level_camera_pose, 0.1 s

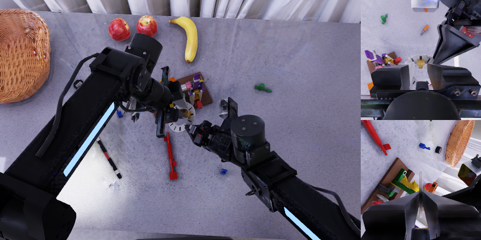R 22 597 191, -67 52 53, -59 -81 5, 4. L 6 575 227, 58 81 -4, -6 -1 -100, 25. Camera 766, 0 94 34, 100 0 0
R505649298433552553441419505004 L502644307558581496494499400025

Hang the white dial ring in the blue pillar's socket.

R510646295440561552430428504000 L491636309559580509482524405025
